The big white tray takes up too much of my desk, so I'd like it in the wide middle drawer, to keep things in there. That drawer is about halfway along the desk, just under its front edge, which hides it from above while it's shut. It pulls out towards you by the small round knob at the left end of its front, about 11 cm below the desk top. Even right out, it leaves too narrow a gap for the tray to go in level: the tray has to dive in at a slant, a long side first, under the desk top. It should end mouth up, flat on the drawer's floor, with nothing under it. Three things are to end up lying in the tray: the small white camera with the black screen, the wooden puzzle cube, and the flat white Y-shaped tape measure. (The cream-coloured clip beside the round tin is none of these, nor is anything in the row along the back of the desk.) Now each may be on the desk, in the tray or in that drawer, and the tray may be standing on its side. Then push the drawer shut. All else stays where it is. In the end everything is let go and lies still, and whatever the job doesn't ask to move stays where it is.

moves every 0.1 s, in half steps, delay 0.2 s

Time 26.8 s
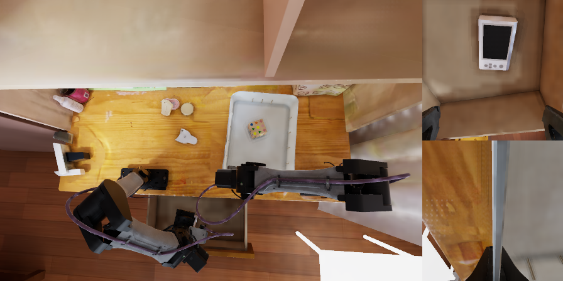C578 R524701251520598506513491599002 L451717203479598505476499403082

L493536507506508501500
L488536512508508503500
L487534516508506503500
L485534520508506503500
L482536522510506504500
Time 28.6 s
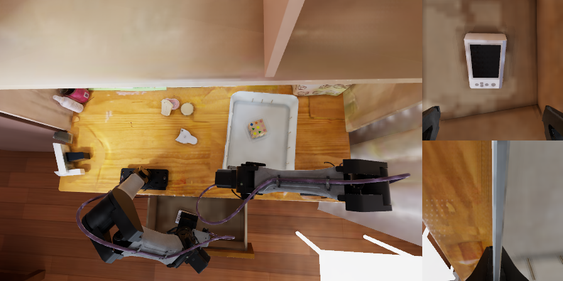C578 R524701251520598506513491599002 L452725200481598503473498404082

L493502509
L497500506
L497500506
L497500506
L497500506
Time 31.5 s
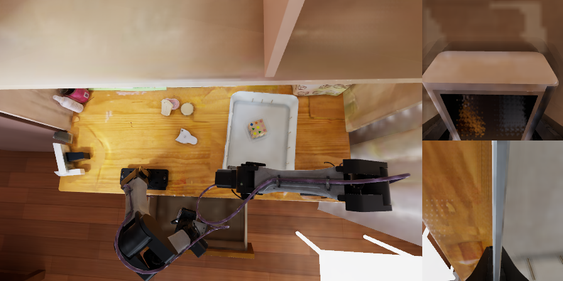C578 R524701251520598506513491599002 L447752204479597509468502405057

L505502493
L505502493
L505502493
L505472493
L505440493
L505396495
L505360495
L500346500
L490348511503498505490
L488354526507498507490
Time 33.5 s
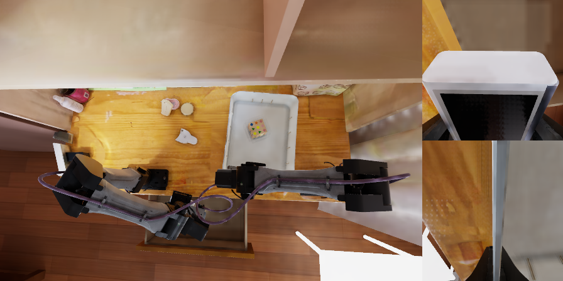C578 R524701251520598506513491599002 L451704226481598503475498403057

L479478594496510497490
L475480593496510497490
L469482590496510497490
L468482588497510495490
L467486582497512495490
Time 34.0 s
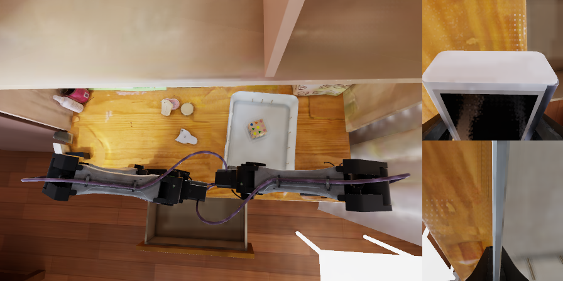C578 R524701251520598506513491599002 L450700245483599500478496403057

L463486579497512495490
L461486579497512495490
L457488578497512493490
L456486576497512493490
L454486574499514492490
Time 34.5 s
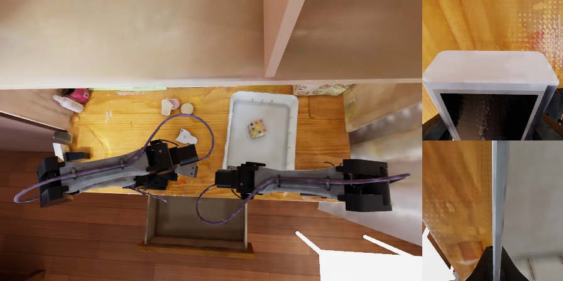C578 R524701251520598506513491599002 L445697263487599498482496402057

L456486574499514492490
L463484565500516490490
L469482568502516488490
L475478571504516486490
L478478573506512485490
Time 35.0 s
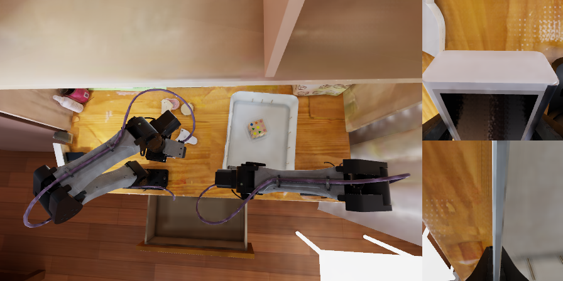C578 R524701251520598506513491599002 L435697278488599496484494401057

L486480561506512487490
L492484551506512487490
L495484546506512487490
L495484544508508487490
L498484538508506487490
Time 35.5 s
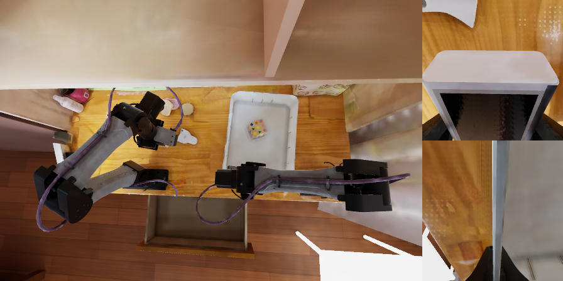C578 R524701251520598506513491599002 L429695288492600496482494402057

L503486533508506487490
L503486531506504487490
L504486529506504487490
L503484531506502487490
L504484529508502487490
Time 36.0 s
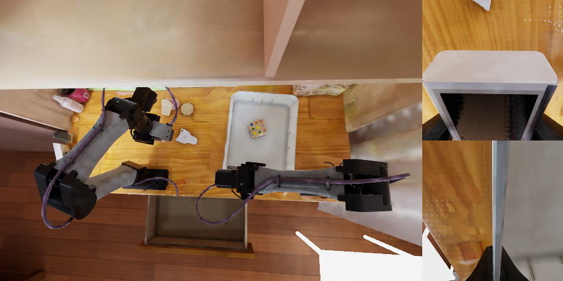C578 R524701251520598506513491599002 L426695293493600496480495402057

L506486525508502489490
L509486520508502489490
L512486516506502491490
L512486514506502491490
L510486514506500491490
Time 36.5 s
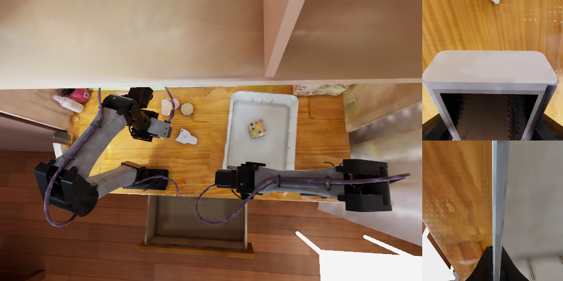C578 R524701251520598506513491599002 L425694295495600497480496402057

L510488512506500491490
L510488512506500491490
L510488512506500491490
L510486512506500491490
L510486512506500491490
L510488512506500491490
L510488512506500491490
L510488512506500491490
L510486512506500491490
L510488512506500491490
L509488509506500491490
L507490509505500493490
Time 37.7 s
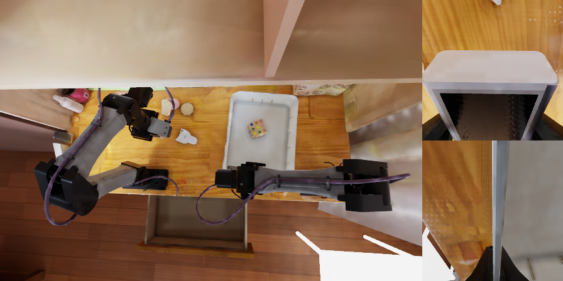C578 R524701251520598506513491599002 L425694296495600497479496402057

L507490509505500493490
L507490507505500493490
L507490509505500493490
L507490509505500495490
L507490507505500495490
L507490509507500495490
L507490509507500495490
L507490509505498495490
L505490507505498495490
L505490507505498495490
R502484488502500498499 L507490507505500495490
R506468475506500499499 L507490507505500495490
R507448459509494497499 L507490507505500495490
R508430451512490498499 L505490507505500495490
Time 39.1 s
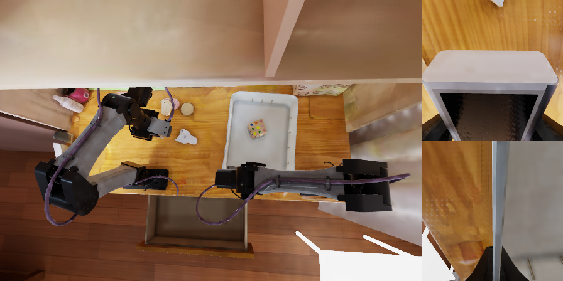C578 R524701250520598506512491599002 L425694296497600497479497402057

R503418446510478504499 L507490507505500495490
R501416443509468507499 L505490507505500495490
R501422443504460513499 L505490507505498495490
R496426447499456516499 L505490507505500495490
R490432450497454520499 L505490507505500495490
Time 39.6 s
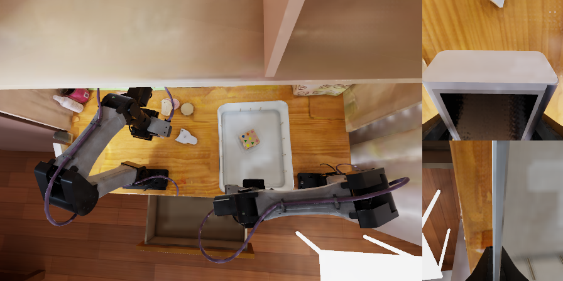C578 R522694238517598512496488599002 L425694296497600497479497402057

R481438452495452521499 L505490507505498495490
R474442449494450523499 L505492507505498495490
R466442446491448529499 L503492507505498495490
R457442442489448533499 L503492507505498497490
R451440440486446536499 L503492507505500497490
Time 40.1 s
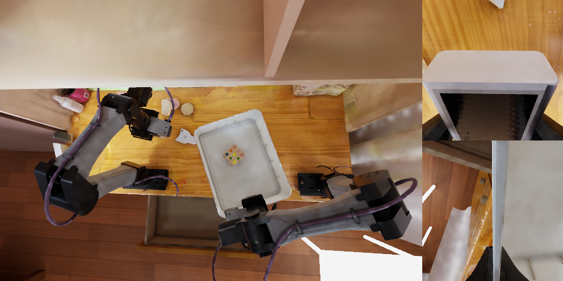C578 R521689226507599513467490594002 L426694296497600497479497402057

R445438437484446538499 L505492507505500497490
R442436432482446540499 L503492507505500497490
R439432427480446539499 L503490507505500497490
R437430423477446541499 L503492507505500497490
R434428419475444541499 L505492507505500497490
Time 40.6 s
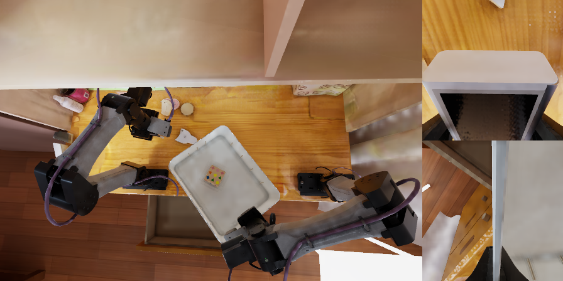C578 R516687216495600508440490579002 L425694297497600497479497402057

R433428412473442540499 L503492505505500497490
R431430410472440538499 L503492507505500497490
R428432406470440538499 L503492507505500497490
R424444403468438535499 L503492505505500497490
R422454403468438533499 L503492505505500497490
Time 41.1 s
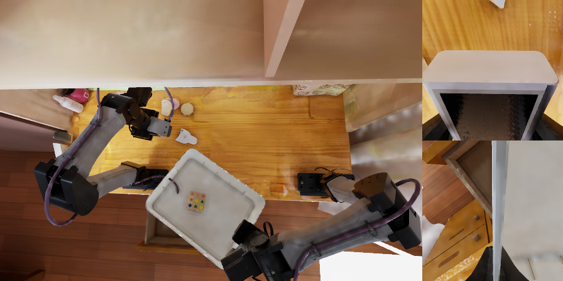C578 R510683206483599497419488557002 L425694297498600497479497402057

R422470405465436527499 L503492507505500497490
R420478406460436522499 L503492505505500497490
R421494421453438515499 L503492505505500497490
R425502437450444510499 L503492505505500497490
R435488449455458513499 L503492505505500497490
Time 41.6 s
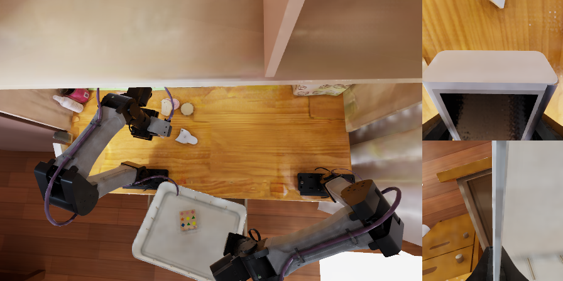C578 R503687195486597482405491529002 L425694297498600497479497402057

R449482453461470518499 L503492505505500497490
R455472452464478525499 L503492505505500497490
R457470451464482525499 L503492505
R462478458466484521499 L503496505
R467480462469488519499
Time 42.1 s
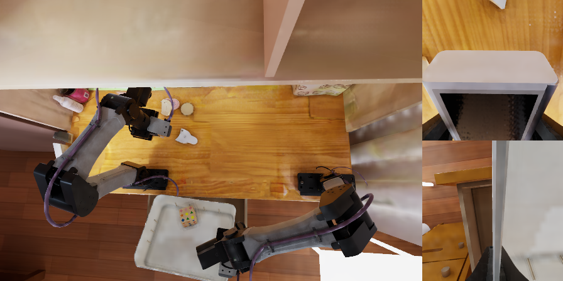C578 R499697195495596471401500515002 L426693297498600499479498402057

R465476464471490520499
R467474464473490518499
R466468462473490518499
R466470462473490518499
R469474465473492518499
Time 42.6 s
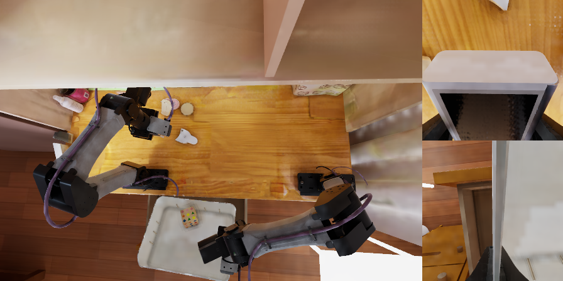C578 R500701195497595469401501513002 L426693297499600499479499402057

R471474467473492516499
R469470465473492516499
R466462462473492518499
R464458460473492518499
R464458460473492518499
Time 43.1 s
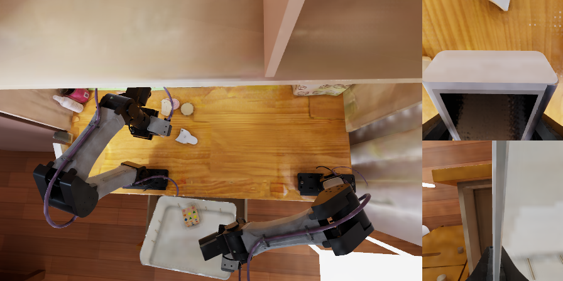C578 R500703195497595469401501513002 L426693297499600500479499402057

R466458462473492518499
R466458462473492518499
R466458462475492518499
R466458462475492518499
R466458462475492518499
R466458462475492518499
R466458462475492518499
R467458462475492516499
R473462467479494515499
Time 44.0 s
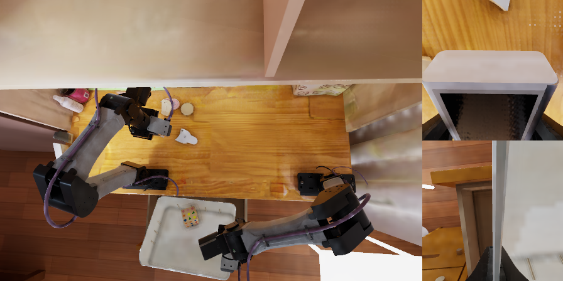C578 R500703195497594467401501512002 L426693297499600500479499402057

R478464474484496514499
R481468481486496510499
R483468481488496510499
R484468483488496510499
R484470483489498508499
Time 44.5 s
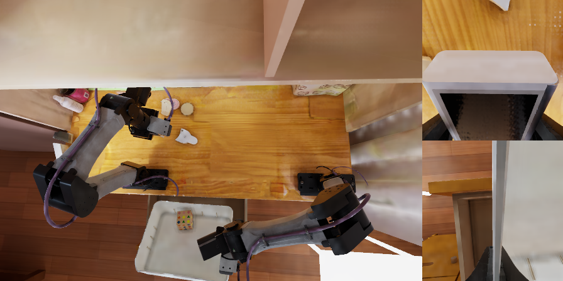C578 R498702193494592462401498511002 L426693297499600500479499402057

R484470483489498508499
R484470483489498508499
R484470483489498508499
R484470483491498509499
R484470485491498509499
R484472487493498509499
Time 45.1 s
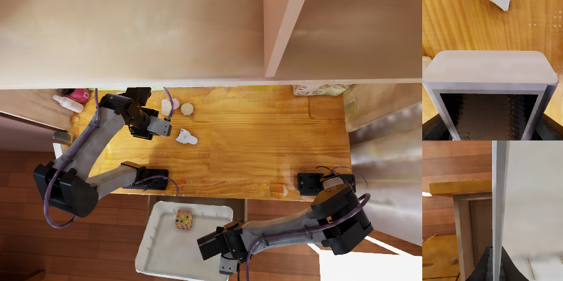C578 R498702192495592461401499510002 L426693297499600500479499402057

R487476490494498509499
R489478492495498507499
R489478492495498507499
R489478492495498507499
R489498502493498507499
R488516510491498507499
R490542525491498507499
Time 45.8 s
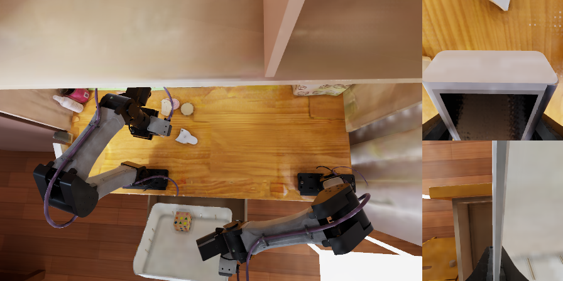C578 R497701191494591460401498510002 L426693297499600499479499402057

R499568534491498503499
R506578541
R508582542
R506580541500496500499
R509578546504496499499
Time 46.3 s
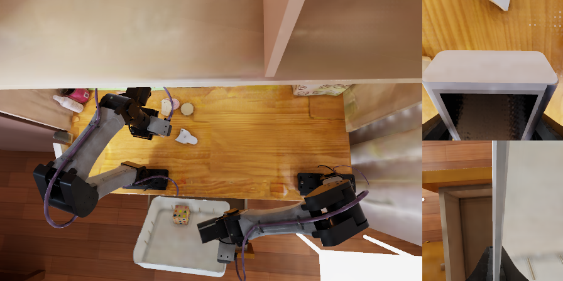C578 R495708198491589456401495511002 L426693297499600499479499402057

R512572554513500496499
R511568558519498497499
R513564557523498496499
R515562559527498496499
R515560557531500495499
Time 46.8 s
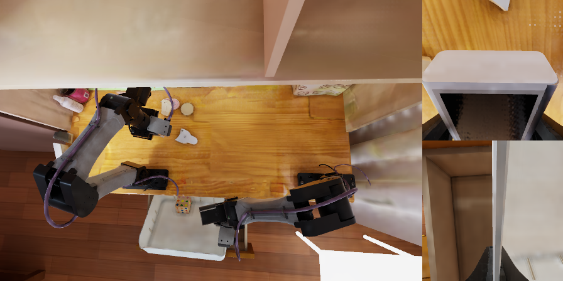C578 R495718207490591459401494511002 L426693297499600499479499402057

R517558559535502493499
R518552555537502494499
R518548551542504492499
R517546543544504493499
R518544539548506491499
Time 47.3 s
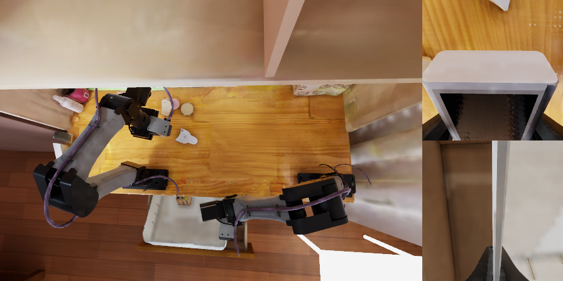C578 R495724213491595471401493508002 L426693297499600499479499402057

R515544533550508492499
R514544525548508491499
R515548523548510491499
R521552524550510492499
R524552528548512491499
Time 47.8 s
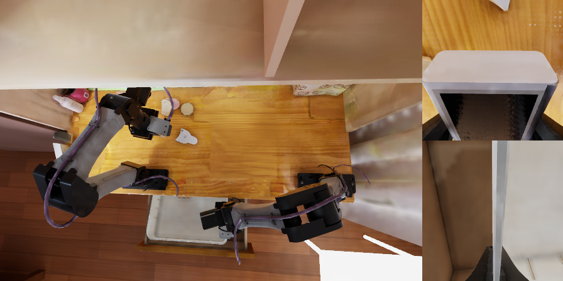C578 R494729216490599492401491506002 L426693297499600499479499402057

R524550530546512493499
R521538534537512494499
R521532534533512493499
R521528534532510493499
R524530530532510493499
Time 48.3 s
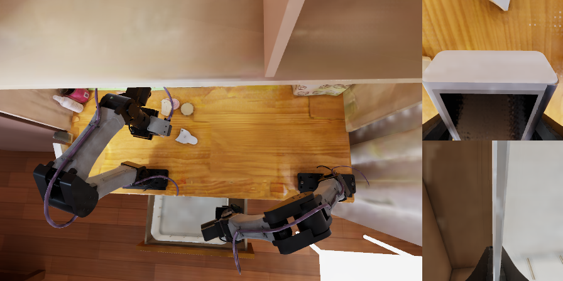C578 R495736216492599509400491504002 L426693297499600499479499402057

R528530529532508493499
R538526528528508488499
R542522529523508485499
R540520531521510485499
R540520531520510487499
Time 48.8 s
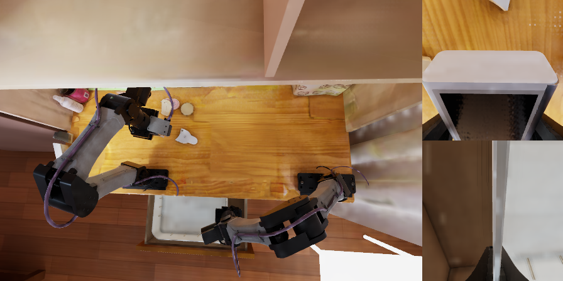C578 R494738216492598516400491503002 L426693297499600499479499402057

R536520530520510489499
R536520530518510489499
R536520530518508489499
R536520530520508489499
R536520530520508489499
R536518530518508489499
R536520530518508489499
R536520530520508489499
R536520530520508489499
R536520530518508489499
R536520530518508489499
R536520530518508489499
R536520530518508489499
R536520530520508489499
R536518528518508489499
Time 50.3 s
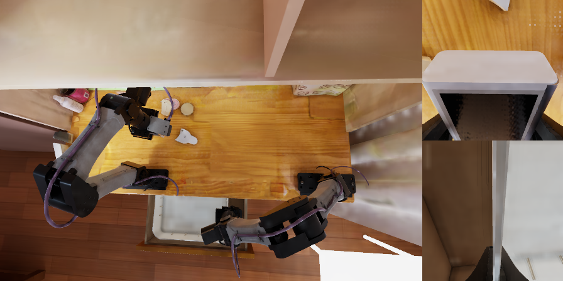C578 R495738216493598516400492504002 L426693297499600499479499402057

R531514523514506490499
R527510519509506491499
R525510518509506491499
R527510519509506491499
R527510519509506491499
R525510518509506491499
R527512519509506491499
R527512519509506491499
R518508513507504493540 L512502476499494504490
R511504508505502497540 L526504451497488508490
R513506506503502494529 L536508427496482510490
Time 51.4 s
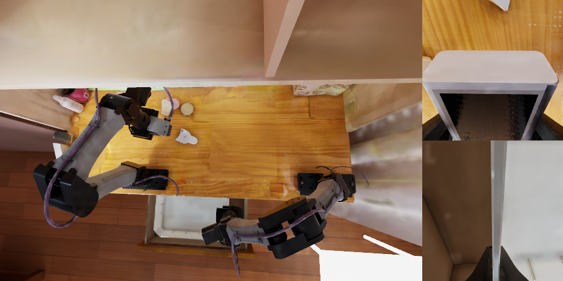C578 R495739217493598520400492505009 L426693297499600499479499402057

R523508506504500490500 L533510408494476511490
R532480503504500488500 L524512402492470513490
R537452498504500486500 L519510406494468515490
R539452496504500486500 L507510430496470514490
R537432486502502488500 L500510439496470512490
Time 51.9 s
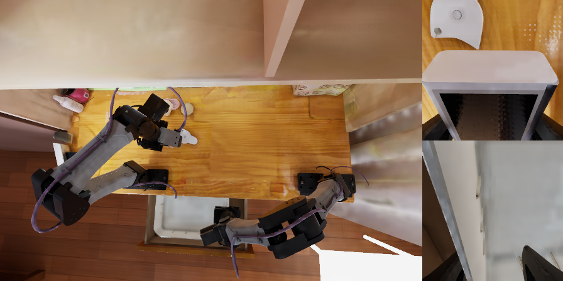C578 R493738217489597520401488505044 L436693285497600499482498402057

R540424478502504488500 L497508441498472512490
R546418477504506486500 L502508436498474512490
R549432457504512490490 L503508432498476512490
R552450443503520492490 L499510433498474510490
R553466435503524492494 L497510433496474510490
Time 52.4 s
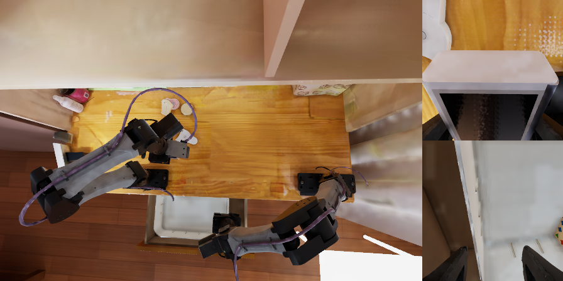C578 R492725211487597519401485506042 L441693274493600497492496400057

R553478434503528494491 L495508430496474510490
R551486435503532496491 L495508432496472510490
R552498439505534495495 L493510432498472510490
R552510439505534495491 L488510433498472510490
R552518441507534495491 L486510433498472512490
